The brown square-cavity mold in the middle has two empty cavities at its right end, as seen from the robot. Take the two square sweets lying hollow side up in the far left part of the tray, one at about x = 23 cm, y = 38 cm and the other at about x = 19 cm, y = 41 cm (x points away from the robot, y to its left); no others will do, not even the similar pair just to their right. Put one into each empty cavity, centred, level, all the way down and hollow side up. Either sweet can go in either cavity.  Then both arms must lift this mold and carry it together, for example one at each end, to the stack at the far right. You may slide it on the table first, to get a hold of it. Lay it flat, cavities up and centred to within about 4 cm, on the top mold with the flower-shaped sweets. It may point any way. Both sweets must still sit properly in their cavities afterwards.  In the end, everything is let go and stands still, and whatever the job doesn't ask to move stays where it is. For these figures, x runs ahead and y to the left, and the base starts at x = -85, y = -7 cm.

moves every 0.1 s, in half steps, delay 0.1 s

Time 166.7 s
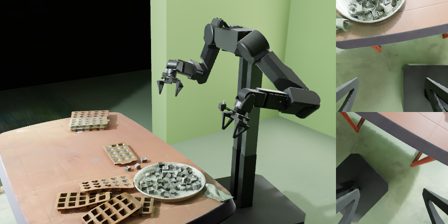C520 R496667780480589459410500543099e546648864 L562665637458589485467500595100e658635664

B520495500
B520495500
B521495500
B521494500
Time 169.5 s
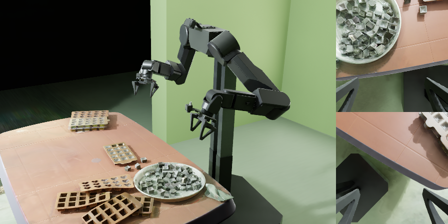C520 R461667776480589459410500543099e511648860 L527665633458589485467500595100e623635660

B521495500
B521495500
B520495500
B520495500
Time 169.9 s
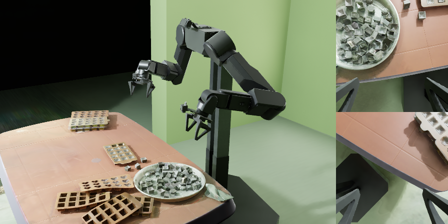C520 R455667775480589459410500543099e505648859 L522665632458589485467500595100e618635659

B520495500
B520495500
B520495500
B521495500
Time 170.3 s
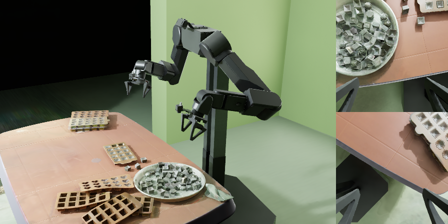C520 R450667775480589459410500543099e500648858 L517665631458589485467500595100e613635659

B521495500
B521495500
B521495500
B520495500
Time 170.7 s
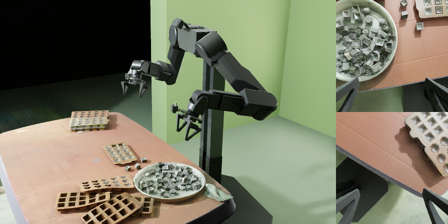C520 R445667774480589459410500543099e495648858 L512665631458589485467500595100e607635658

B520495500
B520495500
B520495500
B521495500
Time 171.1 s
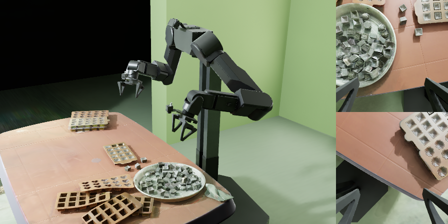C520 R440667773480589459410500543099e490648857 L507665630458589485467500595100e602635657

B521495500
B521495500
B521495500
B520495500
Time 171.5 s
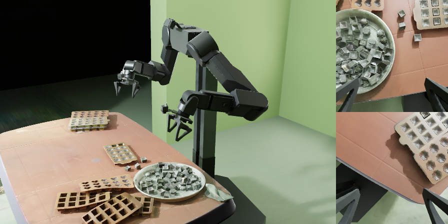C520 R435667773480589459410500543099e485648856 L502665629458589485467500595100e597635657

B520495500
B520494500
B520495500
B521495500
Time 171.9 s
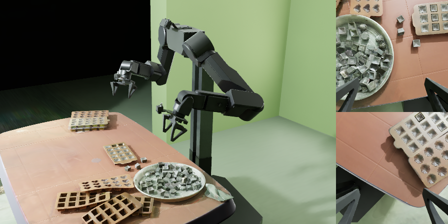C520 R430667772480589459410500543099e480648856 L497665629458589485467500595100e592635656

B521495500
B521495500
B521495500
B520495500
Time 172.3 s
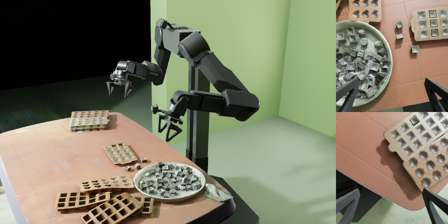C520 R425667771480589459410500543099e475648855 L491665628458589485467500595100e587635655

B520495500
B520495500
B520495500
B520495500
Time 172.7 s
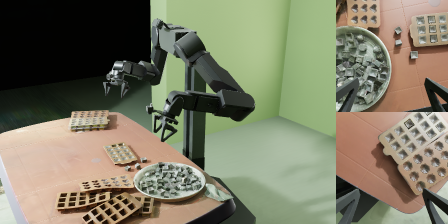C520 R420667771480589459410500543099e470648854 L486665628458589485467500595100e582635655

B521495500
B521495500
B521495500
B521495500
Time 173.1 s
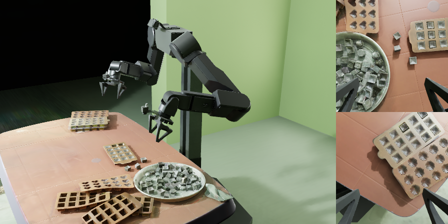C520 R415667770480589459410500543099e465648854 L481665627458589485467500595100e577635654

B516496500
B511497500
B506498500
hold
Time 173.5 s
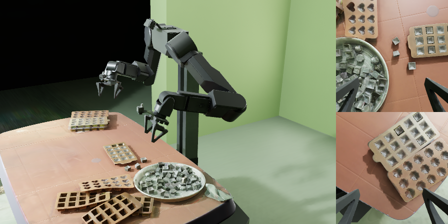C520 R411667770480589459410500543099e462648853 L478665626458589485467500595100e574635654

hold
hold
L501504490499510497500
L502506482498518493500
L507512460496524488492e504422432
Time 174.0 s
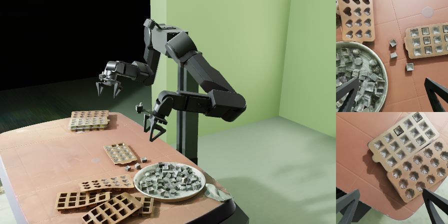C520 R411667770480589459410500543099e461648853 L476664627456589488476501597100e573631650

L513520450495530484492e501406422
L524530436492540474488
L516532436494542479492
L521536427493540477489
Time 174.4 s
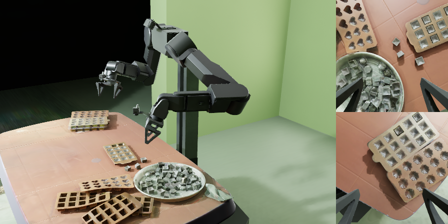C520 R411667770480589459410500543099e461648853 L476666618462592495507508599083e570616636

L521534427494542475493
L520532424493542477488
L516528421491542478492
L515526420491540478489
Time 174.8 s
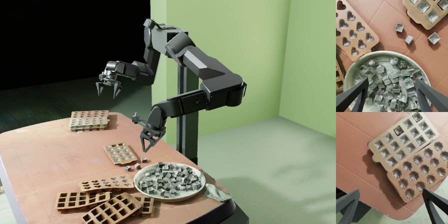C520 R411667770480589459410500543099e461648853 L478672607474596503544509589066e560602623

L514526422491542478493
L514526422491542478489
L513528424492540480493
L508538427493540483489
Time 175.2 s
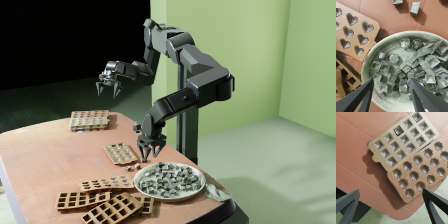C520 R411667770480589459410500543099e461648853 L481676592491600501576506565051e545596615

L500552439498538487492
L493576470506528489492e429516484
L503582472502524488500
L515570474500514487500
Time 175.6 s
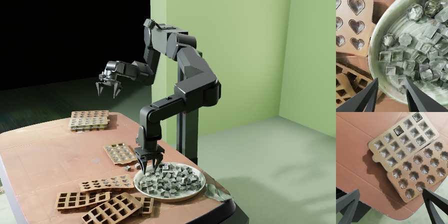C520 R411667770480589459410500543099e461648853 L480686579498600497590503543039e534600612

L510560495504500493500
L502538501
L502520505
L499508502
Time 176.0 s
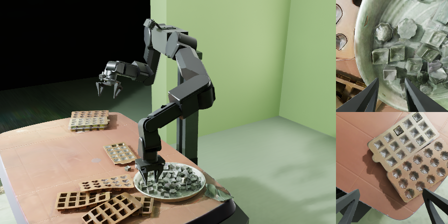C520 R411667770480589459410500543099e461648853 L481693578501600499591500542039e529602611

L499508502
L501510503
L501510503
L500510506
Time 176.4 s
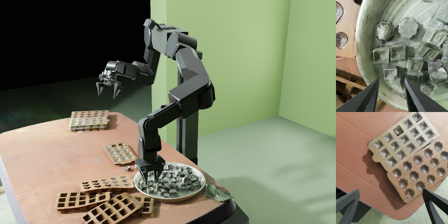C520 R411667770480589459410500543099e461648853 L481693578501600499590500543039e529602611

L498506506
hold
hold
hold
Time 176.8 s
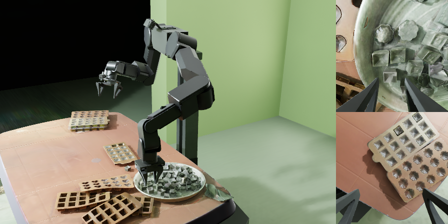C520 R411667770480589459410500543099e461648853 L481694579501600500590499543039e529603612

L502502494
L504504489499498502500
L503512491
L503518499
L501526503
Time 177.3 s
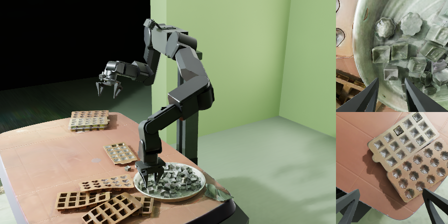C520 R411667770480589459410500543099e461648853 L481695577500600499590501543039e528604612

L499526502
L502516501
hold
L499496497
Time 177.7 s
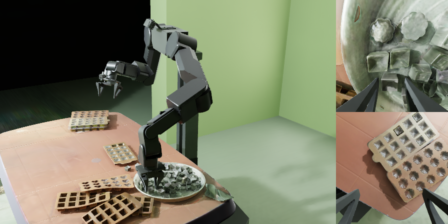C520 R411667770480589459410500543099e461648853 L482699577501600500590500543039e527606612

L499496497
L499496497
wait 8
L500498500500500500495
L500498500500500500495
L500498500500500500490
L500498500500500500490
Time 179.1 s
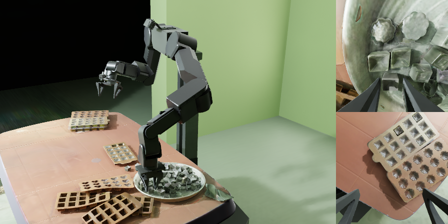C520 R411667770480589459410500543099e461648853 L481699577500600499590500543030e527606612

L500498500500500500490
L500498500500500500490
L500498500500500500490
L500498500500500500490
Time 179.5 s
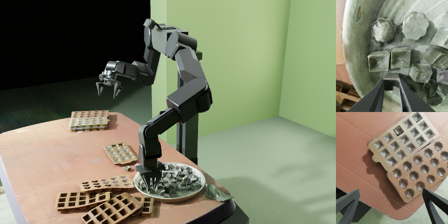C520 R411667770480589459410500543099e461648853 L481699577500600499590500543022e527606612

L498498499500500500495
L498498499500500500495
L496492494500500500495
L495486490500500500505
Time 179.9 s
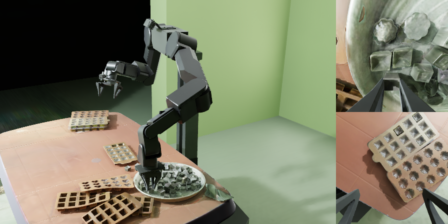C520 R411667770480589459410500543099e461648853 L481698577500600500590500543022e527605612

L498468487
L507458492
L506430496
L491410508
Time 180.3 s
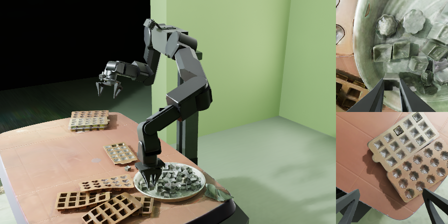C520 R411667770480589459410500543099e461648853 L482691576502600500589498545023e528603611

L467424548
L447448586499506504500
L436482618503510503500
L425504633504508506500e499570516
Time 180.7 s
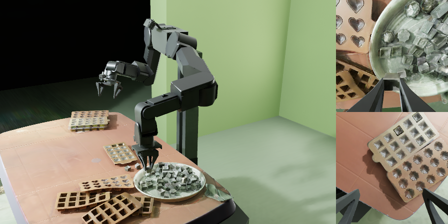C520 R411667770480589459410500543099e461648853 L476678587505600497589497546022e533601612

L421514638508506509500e487542508
L459510607496508494500
L451504619503506499500
L445502623500510500500
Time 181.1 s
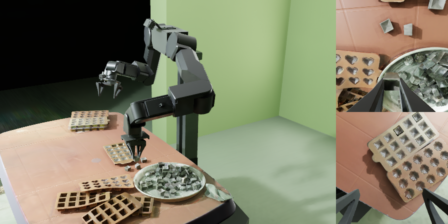C520 R411667770480589459410500543099e461648853 L463679611502600499588499547023e529609613

L440504632501512503500
L439506642506510502500
L441504642506510502500e432532506
L440502638505510504500e423528508
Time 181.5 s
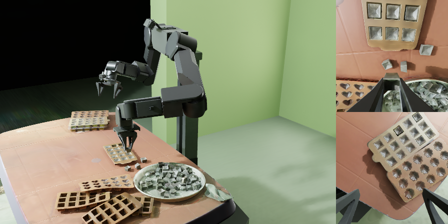C520 R411667770480589459410500543099e461648853 L451680634501600498589500546022e520615614

L446498634504512501500
L444500639506510502500
L441506642508510503500
L445512636506510502500e402536532
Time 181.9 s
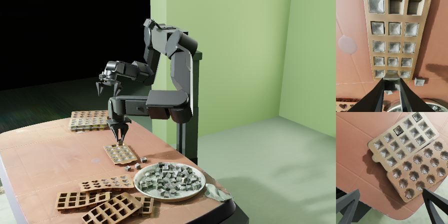C520 R411667770480589459410500543099e461648853 L440681657501600498590500544022e505622618

L455528607506506502500e414520528
L470540576500508500500
L486546548
L493546533e466504514
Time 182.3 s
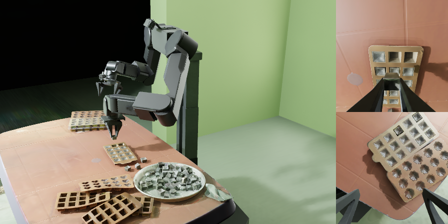C520 R411667770480589459410500543099e461648853 L432686674499600500591501540022e492627623

L502530511e481490500
L503510497
L496500494
L498502495
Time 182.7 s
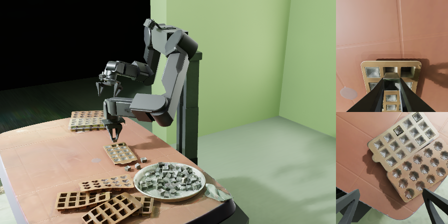C520 R411667770480589459410500543099e461648853 L433690677501600501592498540022e489628624

L498500495
L498500495
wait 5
L501512496499500502500
L502524494
L507520498e497492497
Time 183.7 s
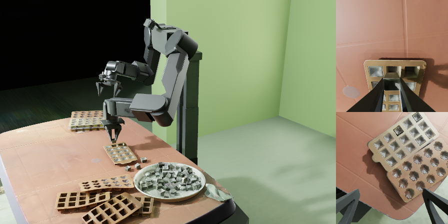C520 R411667770480589459410500543099e461648853 L431691675498600499591502541023e489628624

L510512501e495490496
L509504499
L504498495
L508502496
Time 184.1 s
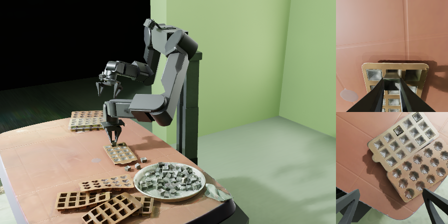C520 R411667770480589459410500543099e461648853 L432693675499600500592501540023e488627624

L508502496
L506502500
L504500501
hold
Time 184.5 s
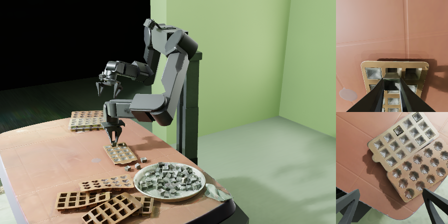C520 R411667770480589459410500543099e461648853 L433693675500600499591500540023e489627624

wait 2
L503506503
L504512506
L502518505
L501524503e485490501
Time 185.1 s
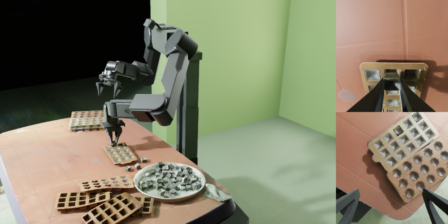C520 R411667770480589459410500543099e461648853 L433694675499600500591501541023e488627624

L502518505e483488501
L497504497
hold
L497500497
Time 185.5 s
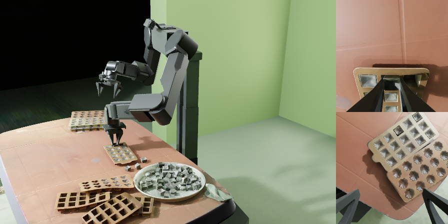C520 R411667770480589459410500543099e461648853 L434697676500600500591499541023e487626624

L497500497
L497500497
L497500497
L496498499
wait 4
L499500502500500500517
L499500502500500500517
L499500502500500500511
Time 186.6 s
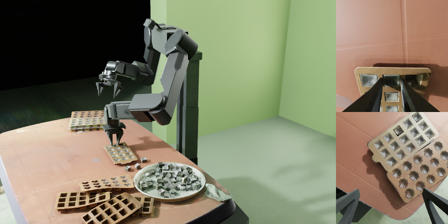C520 R411667770480589459410500543099e461648853 L433697676500600500591500541038e487626624

hold
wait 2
L500480500
L500460500
L504428493
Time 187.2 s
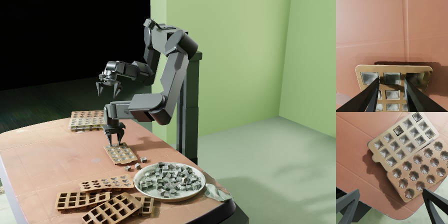C520 R411667770480589459410500543099e461648853 L433695675502600498591499542038e487623622

L514408477501498503500e515428461
L533424433500494506500e550410445
L559454402499498504500
L586488386499492496500
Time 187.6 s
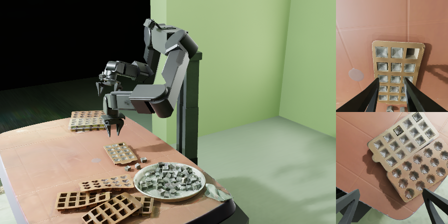C520 R411667770480589459410500543099e461648853 L437681663499600499590502544038e494611616

L582496389499490497500
L577498391501490498500
L574496384498490499500
L570496376496488499500
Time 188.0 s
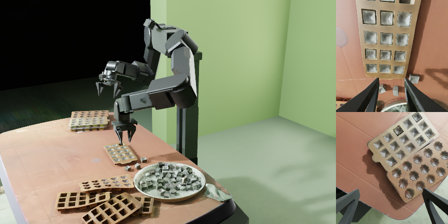C520 R411667770480589459410500543099e461648853 L453681642499600500588501547038e513598610

L574498375499486497500
L571500372496486499500
L574498371497484497500
L573496373497484497500
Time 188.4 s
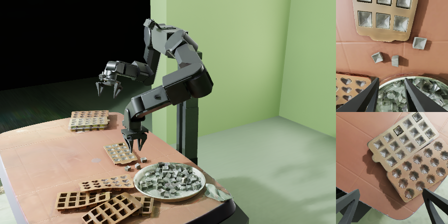C520 R411667770480589459410500543099e461648853 L466681620499600502585500553038e525588609

L574496371494484498500
L575496373496484499500
L575496373497486497500
L572508375497486497500
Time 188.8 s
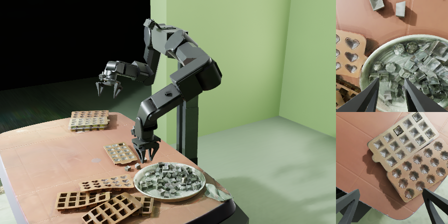C520 R411667770480589459410500543099e461648853 L480681596500600501582500557038e531582610

L569520380498484499500
L559544408499486497500
L545564437499490497500
L520572477
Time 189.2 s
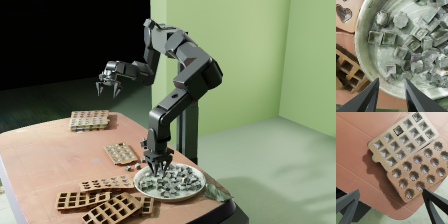C520 R411667770480589459410500543099e461648853 L491687575498600498577503563038e530584609

L510560497
L504532499e493530502
L509516503e502518501
L494506506
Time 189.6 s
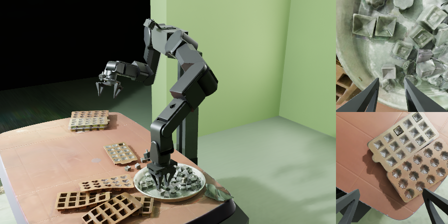C520 R411667770480589459410500543099e461648853 L494694574501600499577500563038e527589609

L491504508
L491504508
L491504508
L489502507
L494502506
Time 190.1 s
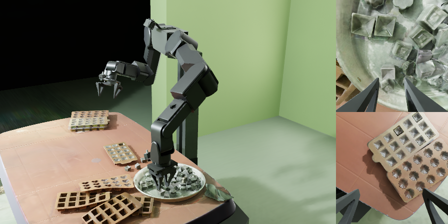C520 R411667770480589459410500543099e461648853 L493694574500600499577501563038e527590609

L497500503
hold
hold
L498502499501496498500
L498504495501492498500
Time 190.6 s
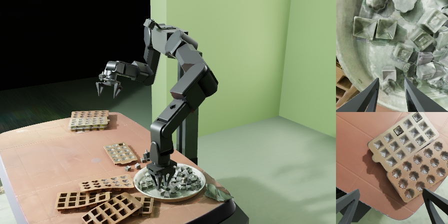C520 R411667770480589459410500543099e461648853 L492695575500600500577500564038e527591609

L496510494
L500516494
L500518494
L501522496
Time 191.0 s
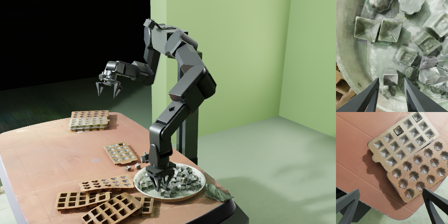C520 R411667770480589459410500543099e461648853 L491697574500600500575500566038e525593609

L505514498
L510506497
L515500494
L515500494
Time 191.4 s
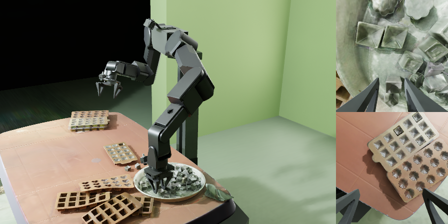C520 R411667770480589459410500543099e461648853 L490699575499600500575500566038e524594609

L512500496
L512500496
L512500496
L510500495
L508498496
L503498499
hold
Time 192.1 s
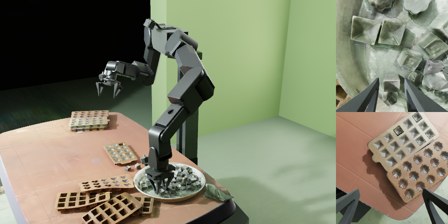C520 R411667770480589459410500543099e461648853 L491699574500600500575500566038e524594609

hold
L500498500500500500495
L500498500500500500495
L500498500500500500490
L500498500500500500490
L500498500500500500490
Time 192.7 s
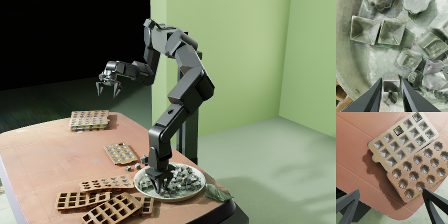C520 R411667770480589459410500543099e461648853 L491699574500600500575500566024e524594609

L500498500500500500490
L500498500500500500490
L500498500500500500495
L501498498500500500495
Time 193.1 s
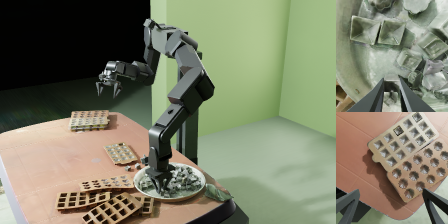C520 R411667770480589459410500543099e461648853 L491699574500600500575500566022e524594609

L496490492500500500495
L492482487500500500505
L492466487
L493452489
